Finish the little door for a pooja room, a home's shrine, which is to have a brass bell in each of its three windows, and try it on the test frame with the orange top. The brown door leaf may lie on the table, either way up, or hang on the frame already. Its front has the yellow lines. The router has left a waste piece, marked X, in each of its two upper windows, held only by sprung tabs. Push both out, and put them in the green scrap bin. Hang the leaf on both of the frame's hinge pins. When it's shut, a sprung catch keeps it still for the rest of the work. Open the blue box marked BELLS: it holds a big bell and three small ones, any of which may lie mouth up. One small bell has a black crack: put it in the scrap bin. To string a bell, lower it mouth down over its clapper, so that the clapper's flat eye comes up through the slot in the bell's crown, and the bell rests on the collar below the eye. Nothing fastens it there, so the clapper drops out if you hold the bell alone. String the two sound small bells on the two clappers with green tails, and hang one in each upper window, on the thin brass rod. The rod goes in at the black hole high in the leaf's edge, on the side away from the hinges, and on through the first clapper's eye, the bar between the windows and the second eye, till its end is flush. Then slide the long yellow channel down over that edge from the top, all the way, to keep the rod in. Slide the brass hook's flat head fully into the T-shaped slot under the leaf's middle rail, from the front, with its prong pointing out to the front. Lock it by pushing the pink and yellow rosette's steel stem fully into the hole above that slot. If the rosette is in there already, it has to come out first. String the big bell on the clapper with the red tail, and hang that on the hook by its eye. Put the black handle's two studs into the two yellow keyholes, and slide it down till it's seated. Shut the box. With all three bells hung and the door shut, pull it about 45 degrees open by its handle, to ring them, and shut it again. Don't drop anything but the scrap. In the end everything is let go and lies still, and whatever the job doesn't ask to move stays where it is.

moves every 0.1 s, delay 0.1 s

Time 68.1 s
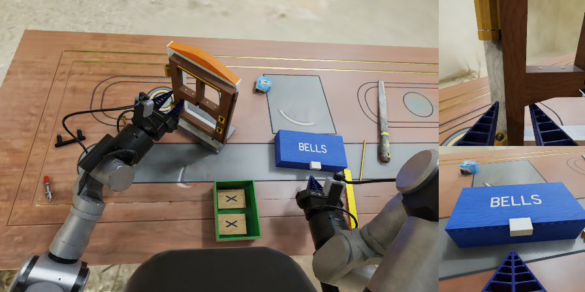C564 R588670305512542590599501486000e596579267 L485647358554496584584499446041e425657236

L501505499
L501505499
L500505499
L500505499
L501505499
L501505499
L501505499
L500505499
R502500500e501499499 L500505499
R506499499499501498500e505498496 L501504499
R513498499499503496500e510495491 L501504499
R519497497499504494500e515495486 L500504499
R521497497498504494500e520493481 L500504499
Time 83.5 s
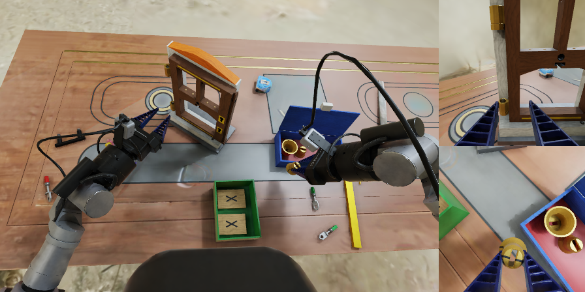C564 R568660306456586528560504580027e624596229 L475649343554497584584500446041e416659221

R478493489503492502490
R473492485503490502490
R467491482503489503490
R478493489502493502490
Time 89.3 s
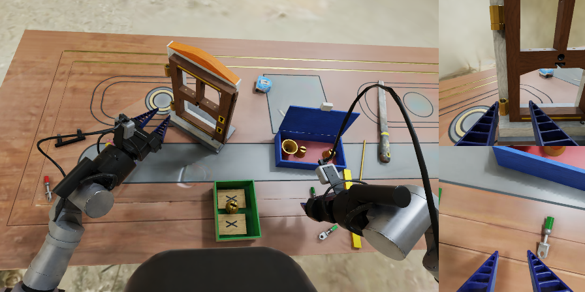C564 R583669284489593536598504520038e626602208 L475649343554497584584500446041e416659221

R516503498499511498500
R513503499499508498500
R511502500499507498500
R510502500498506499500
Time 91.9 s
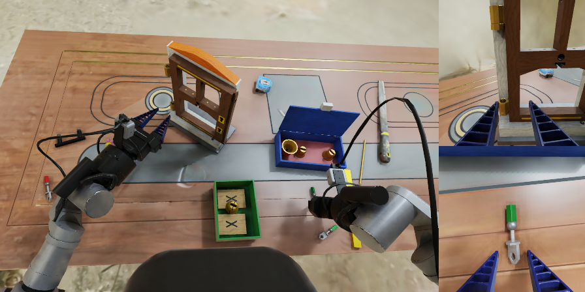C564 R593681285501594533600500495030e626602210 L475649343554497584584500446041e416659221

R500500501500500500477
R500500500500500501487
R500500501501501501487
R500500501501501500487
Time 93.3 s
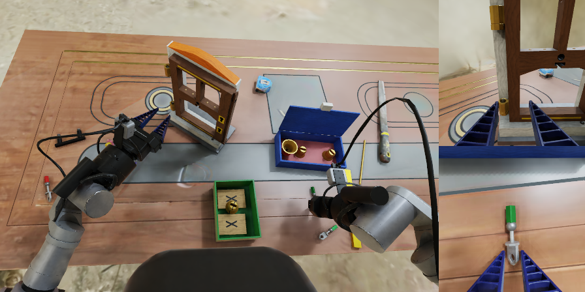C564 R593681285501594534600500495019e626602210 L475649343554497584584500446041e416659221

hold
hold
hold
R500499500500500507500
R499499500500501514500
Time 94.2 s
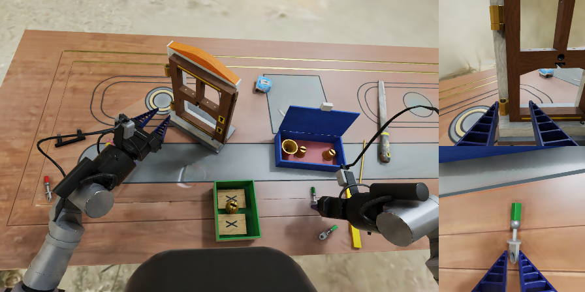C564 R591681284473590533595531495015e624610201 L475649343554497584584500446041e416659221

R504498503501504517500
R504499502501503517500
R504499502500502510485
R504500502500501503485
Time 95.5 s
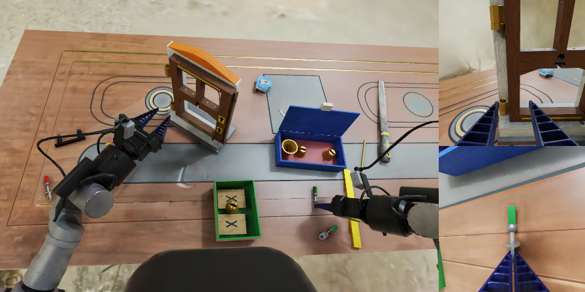C564 R592680284454582534586551491004e622615199 L476648342555494583583502445041e414657221

R499475502 L527496475509508504500
R490476503497501502496 L526495475509508503500
R481477504493502505496 L527495474509508503500
R479478505492501505496 L528496474508508504500e484485508
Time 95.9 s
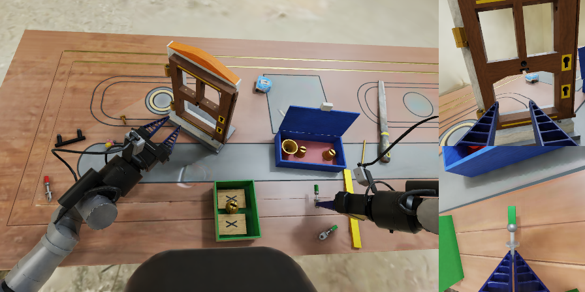C564 R589672285453582531584553488004e624611202 L485646333563487577578512438041e406652222

R478481503491500505496 L528495475508508504495e490489508
R476481503490501506496 L527493475509508503495
R476482503490501506496 L526494475509507503500
R476482503490501505496 L526494474508507503500
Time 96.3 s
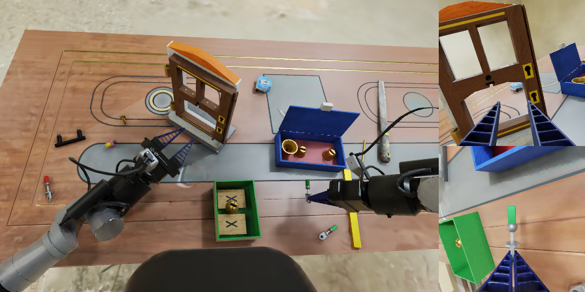C564 R579663286445581521578558479004e625605211 L496643323571482568570524433037e401647226

R475481504490501506496 L527493474509508503500
R475481503490501506496 L526493475509508504500
R476482503490502506496 L526494475509507504495
R475481503490502506496 L526493474509507503495
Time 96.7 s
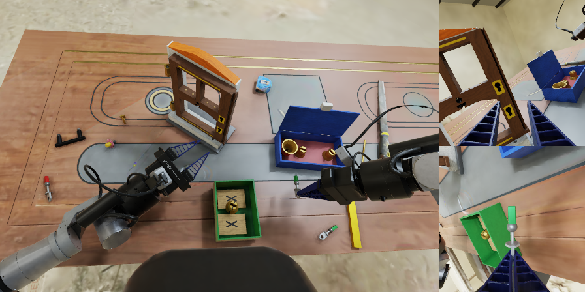C564 R567654287437577509571562467004e625599222 L508640311580477556560539430034e400645229

R476482504490501505496 L526493475509508503500
R476482504490501506496e494508524 L526493475509508503500
R475481504490501506496e493513523 L526494475509508503500
R474481504490501506496 L526494475509507503500
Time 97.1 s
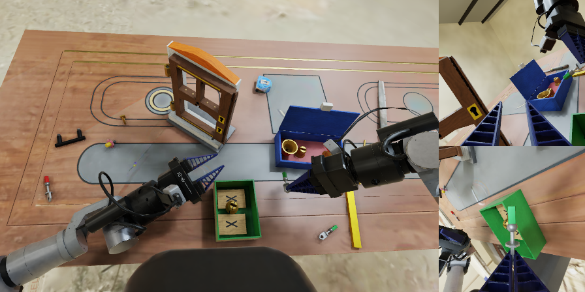C564 R556647289431572498565562455004e623600232 L518638301586475544550550429032e402644233

R473479504490501507496 L516495485506504502500
R472478504489502507496 L505498495
R475481504491501506496
R475481504491501506496
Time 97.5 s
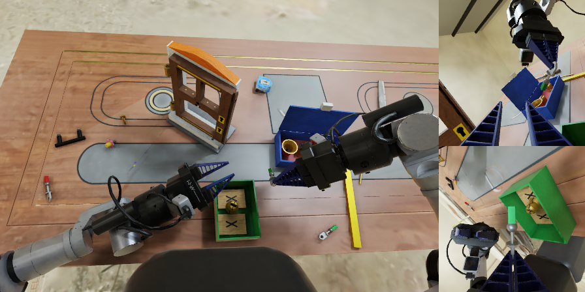C564 R545638290424564490558560445004e620604241 L522637297588474539547554430032e403644235

R475481503490502507496
R477482503491501506496
R487490502495501503496
R489491502496501503496
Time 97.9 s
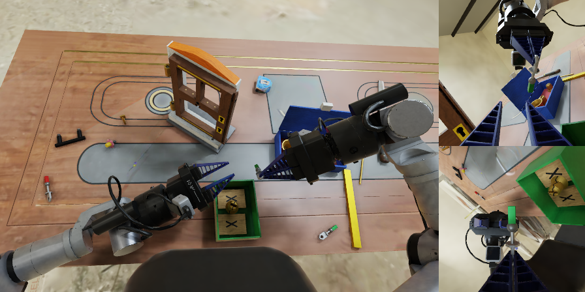C564 R537632291419556484553557437004e617607247 L522637297588474539547554430032e403644235

R488491502495501503496
R488491502496500503496
R490493502496501502496
R492495501497501502496
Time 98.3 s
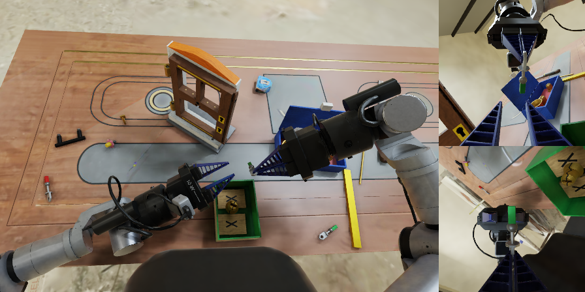C564 R533629292417552481550555433004e615608250 L522637297588474539547554430032e403644235

R494495501498500502496
R494495501497500502496
R494495501497501501496
R494496501498501501496
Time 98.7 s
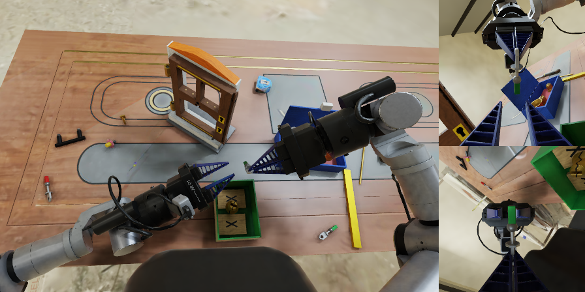C564 R530626292415549479548553430004e613609251 L522637297588474539547554430032e403644235

R495497501
R497499500
hold
hold
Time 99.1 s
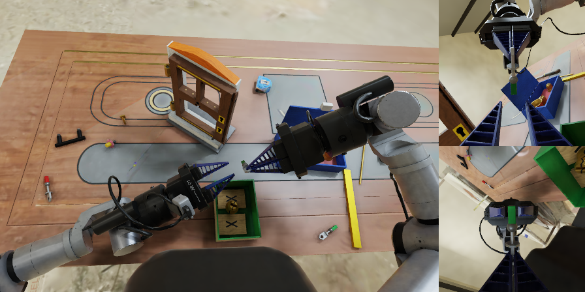C564 R528626292415548479547554430004e613609252 L522637297588474539547554430032e404645235

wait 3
L507499503500500499500
L512498506
L513497506501501498500
L510498506
L508499503
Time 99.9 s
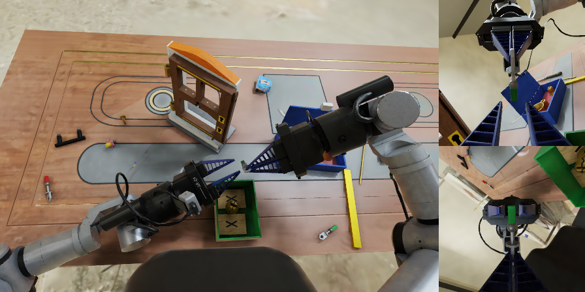C564 R528626292415548479547554430004e613609252 L526636299588472538548554430032e406646237

L507498502
L506498503
L506497504
L506497504
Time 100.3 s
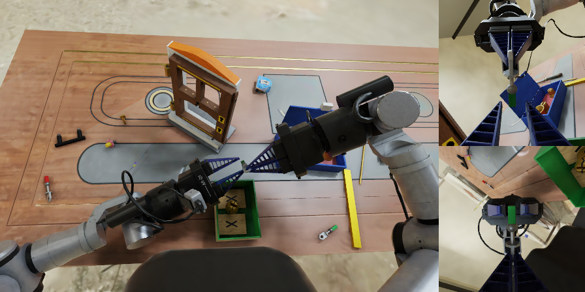C564 R528626292415548479547554430004e613609252 L529636300588472538547554430032e409647239

L505497503
L502498502500500500468
L501499501500500500468
L500500501500500500482
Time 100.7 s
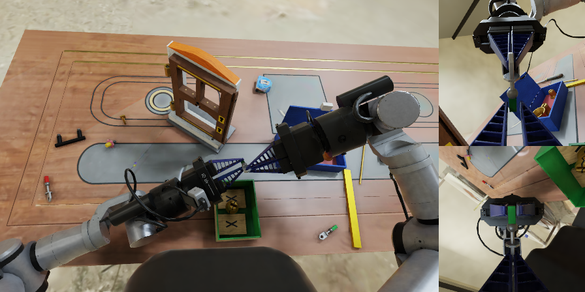C564 R528626292415548479547554430004e613609252 L530635301588472538547554430009e410648240

L500500501500500500492
L500500500500500500492
L500500500500500500492
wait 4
R500499500499500500516
R500499500499500500516
R501500500500500500512
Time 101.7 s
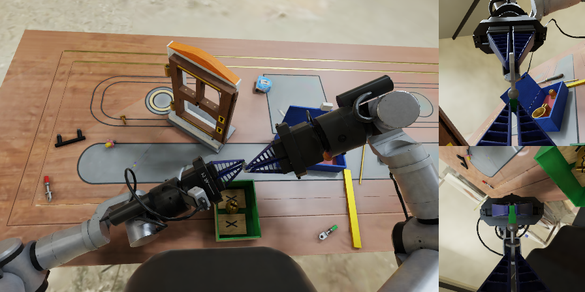C564 R528625292415548479547553430018e613609252 L530635301588472538547554430008e410648240

hold
hold
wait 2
R514496504
R527490508500501498500
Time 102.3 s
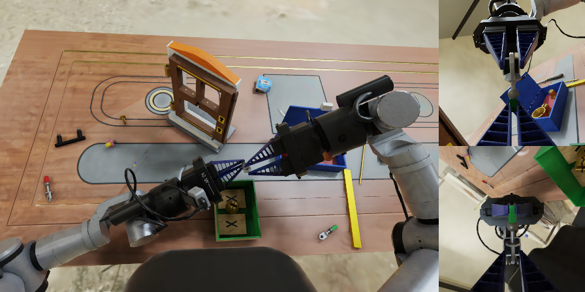C564 R529625292415548479547553430019e613608252 L530635301588472538547554430008e410648240

R521490509
R520501511503504493500
R526513513504505487500
R519510510502504490500
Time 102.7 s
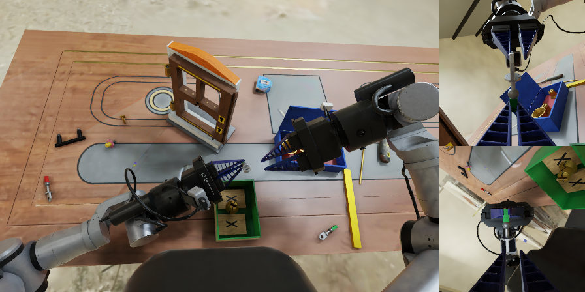C564 R541626296420558484550550429019e614604251 L530635301588472538547554430008e410648240

R518512508501504490500
R525518511503505485500
R519512509502504489500e503484496
R518512508502504490506e503485497
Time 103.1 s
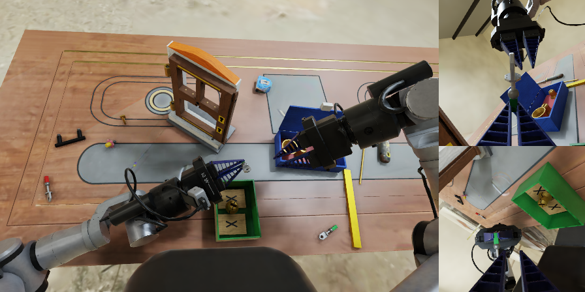C564 R549631300429570490553543427019e616599250 L530635301588472538547554430008e410648240

R525517512503505486506
R518512509502504489500
R518512508502504489500
R525517511503505485500
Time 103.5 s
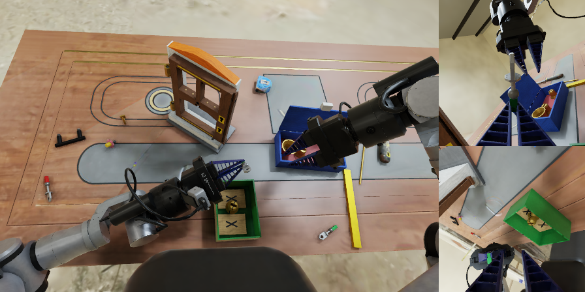C564 R556636303440580496555537425025e616595249 L530635301588472538547554430008e410648240

R518511508502504490500
R518512508502504490505
R526517512503505486505
R518512508502503490500
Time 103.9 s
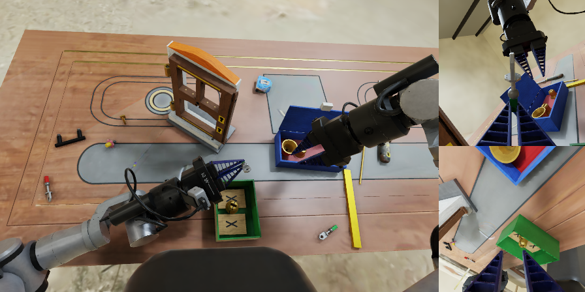C564 R568643308458591503556529423029e616593248 L530635301588472538547554430009e410648240

R518512508502504489500
R525516512503505485500e500492499
R517511508503503490500e500492499
R518512508502504490500
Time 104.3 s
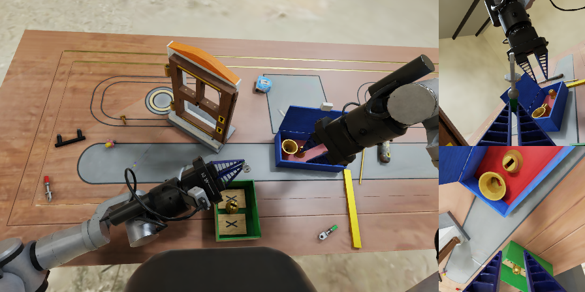C564 R575647311472596508556523421029e616591248 L530635301588472538547554430009e410648240

R526517512503505486500
R517512508502503490500
R517512508502503490506
R525516512503505485506
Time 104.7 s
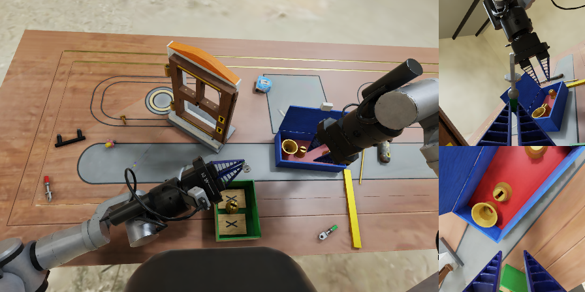C564 R584653315488599512554517418030e616591248 L530635301588472538547554430009e410648240

R517512507502504489500
R516512507502503490500
R525516512503505486500
R516513508502503490500
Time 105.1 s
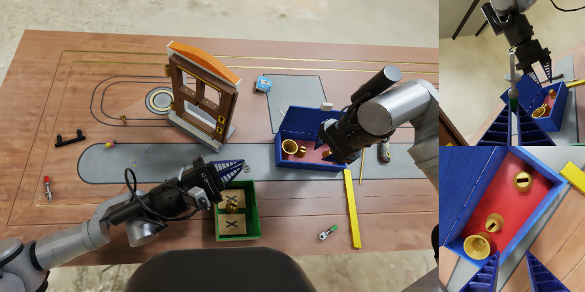C564 R593658318508598516551510414034e615592250 L530635301588472538547554430009e410648240

R514511507502502491500
R519511510503504489500
R517513508502504490500
R509507504501502494500
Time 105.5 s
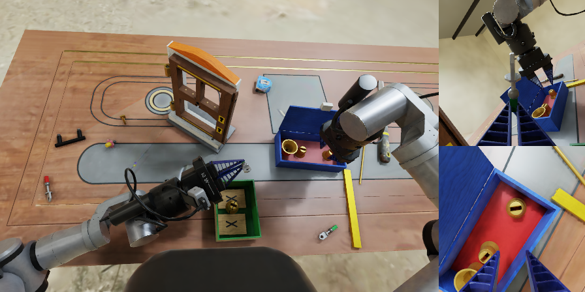C564 R601664322525595518547505412034e614594253 L530635301588472538547554430009e410648240

R508506503501501495506
R510505505501502494506
R509507504501502495500
R508505504501501496500
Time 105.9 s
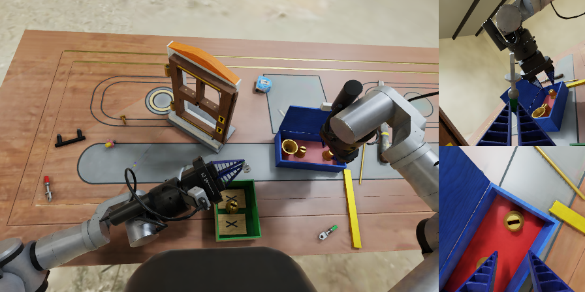C564 R605666324532593519545502411040e613595254 L530635301588472538547554430009e410648240

R507504503501501496500
R505505503501502497500
R505504503500501497500
R506504503500501497500
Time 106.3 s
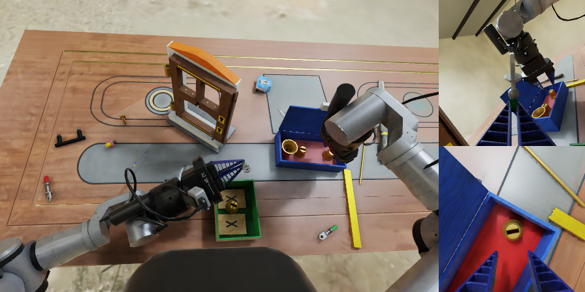C564 R608668325537591519544501410040e612596255 L530635301588472538547554430009e410648240

R505503502501501497500
R503502501
hold
hold
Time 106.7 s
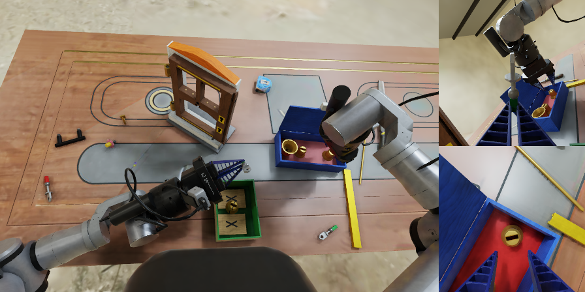C564 R609668325540590519543500410040e611597256 L530635301588472538547554430009e410648240

hold
R503508502
R505514503499500501500
R507515502
R505509502
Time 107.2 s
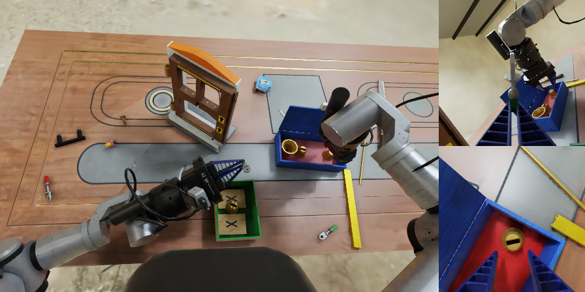C564 R610672326539590519543500410040e611599256 L530635301588472538547554430009e410648240

R504508501
R503507502
R504507501
R503506502
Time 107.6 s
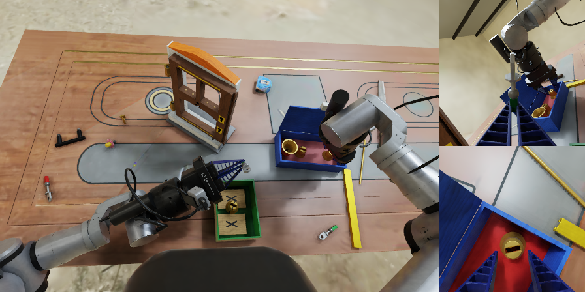C564 R612675327539590519543500410040e611600256 L530635301588472538547554430009e410648240

R504507501
R503507501
R503505501
R501502501500499500460
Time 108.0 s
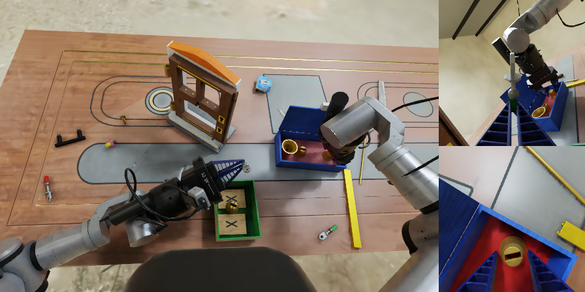C564 R613677327539590519543500410040e611601256 L530635301588472538547554430009e410648240

R501500500500500500460
R501500500500500500474
R501500500500500500474
R501500500500500500474
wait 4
R500486497 L501507505493499501492
R500473493 L501514510487498502492
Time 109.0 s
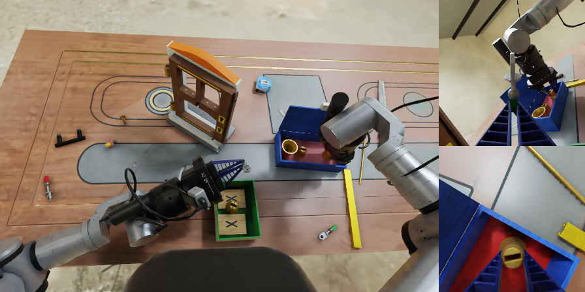C564 R613677326539590518543499410027e611600256 L530636302588474540547552428009e411649239

R496466495501499501490 L500515511485498502492
R492466496501497501490 L500515511485498503492
R481472495502491501490 L500514512485498503492
R470478495503485501490 L499514512485497502492
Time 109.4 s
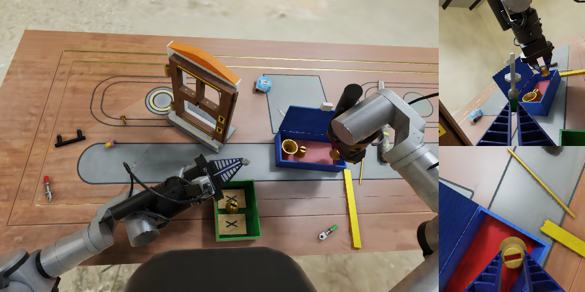C564 R611664323538591520548500412027e614594252 L531644306588489546547537420009e415654234

R464482494503482501490 L499514512485497502492
R465483493503482501490 L499514512485498502492
R478489496503489501490 L499507508491498501492
R478489496503489501490 L499509508491498502492
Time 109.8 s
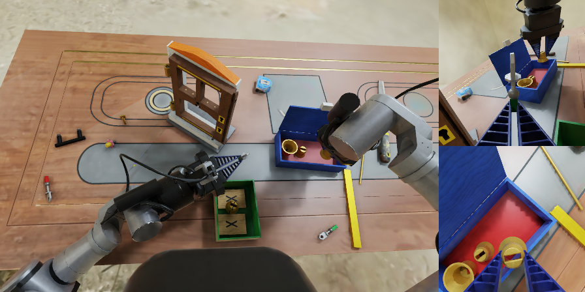C564 R599659320531590531566503425027e616590248 L531649311587500550548523416009e422659230

R471485494502485501490 L500514509487498503492
R477488497502488501490 L499508508492498502492
R477487498503489501490 L500500504
R471485494503485501490
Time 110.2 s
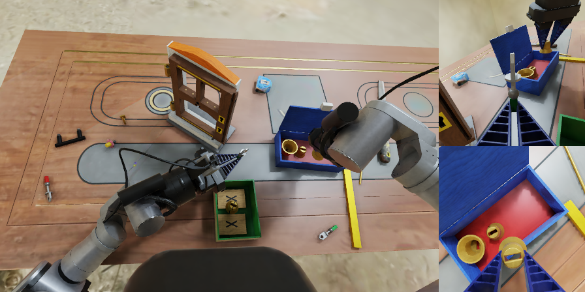C564 R590655318525590537577504437027e617588246 L531653313586509551549515414009e426660230

R477488497503489501490
R478487497503489501490
R470484494503484501490
R477487497503489501490
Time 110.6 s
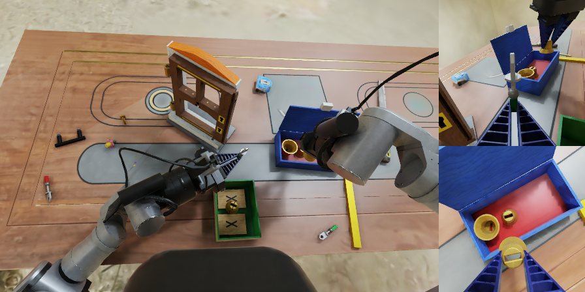C564 R581652315517589542587507451027e618586245 L531653313586509551549515414009e426660230

R478488496502489501490
R471484494503485501490
R477486497503489501490
R478487496503489501490e500503501
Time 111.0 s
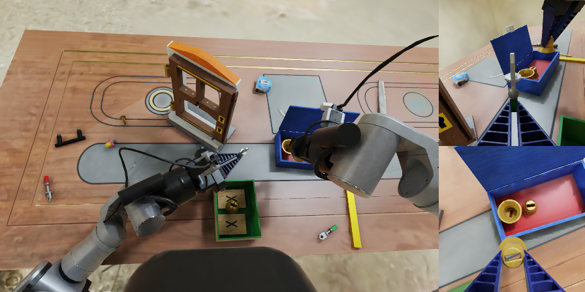C564 R571647313508588547594509468027e618584244 L531653313586509551550515414009e426660230

R470485494503485501490e500503502
R477489495502489501490
R478488495502489501490
R471484493503485501490
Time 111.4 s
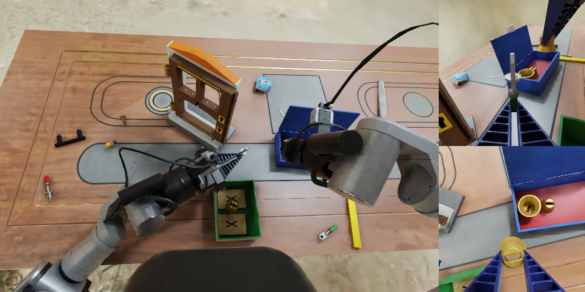C564 R563644311500587549598510483027e617584244 L531653313586509551550515414009e426660230

R477487496503489501490
R477487496503489501490
R470484493503484501490
R477487496503489502490
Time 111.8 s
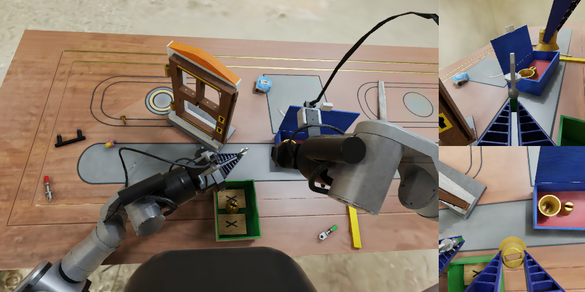C564 R552638307488586550599511505027e616584246 L531653313586509551550515414009e426660230

R480489496502491502490
R478488494502489501490
R477487495503488501490
R487491498502493500490
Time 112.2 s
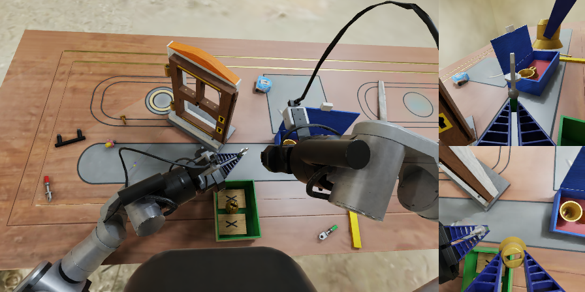C564 R544635305480585549597512519027e615584248 L531653313586509551550515414009e426660230

R489492498502495501490e497505506
R488492497502494501490
R488493497501494501490
R490494498501495500490
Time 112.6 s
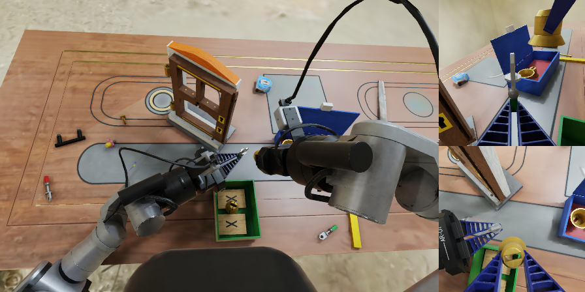C564 R540633304476584548596513526027e614586250 L531653313586509551550515414009e426660230

R492493499502496500490
R492494499502497500490
R492494498501497501490
R492494498501496501490
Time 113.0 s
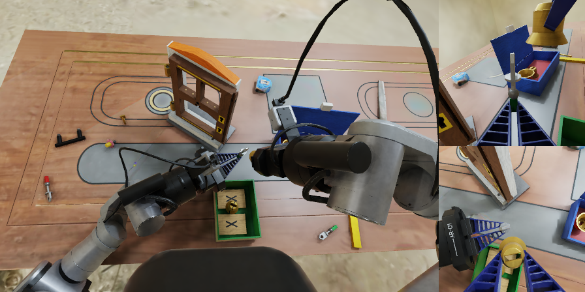C564 R537632304474584548594512531027e614586251 L531653313586509551550515414009e426660230

R494495499501497501490
R496496500
R497496501
R497496501
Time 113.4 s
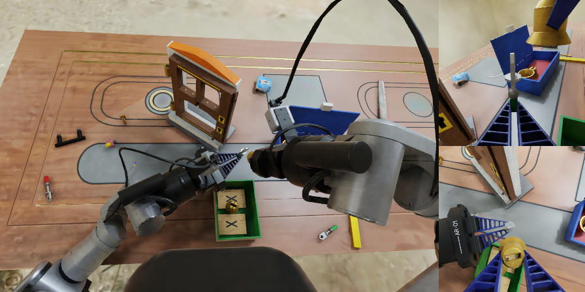C564 R536632303472583547594513533027e613586252 L531653313586509551550515414009e426660230

R498496501
R499497500
R499497500
R499497500
R499497500
R499497500
R499498500
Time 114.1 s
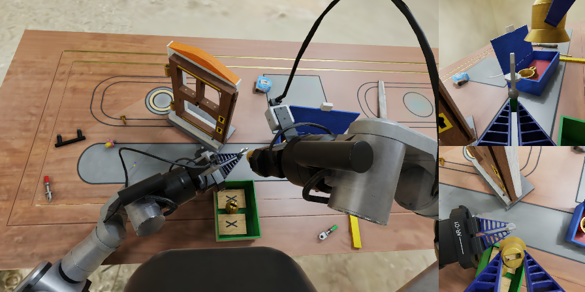C564 R536631303472583548594513533027e613586252 L531653313586509551550515414009e426660230

hold
hold
R494501510502499499490
R490503521504499498490
R494505514
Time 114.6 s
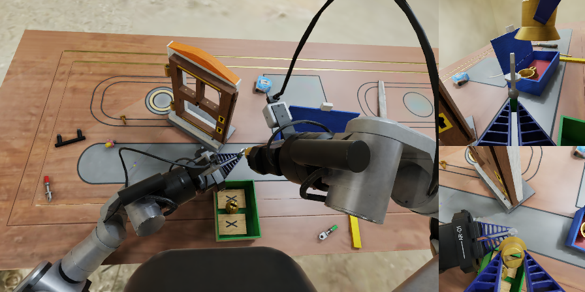C564 R534630306472582550593511534027e612587254 L531653313586509551550515414009e426660230

R497509507
R497512508
R497516506
R498517503
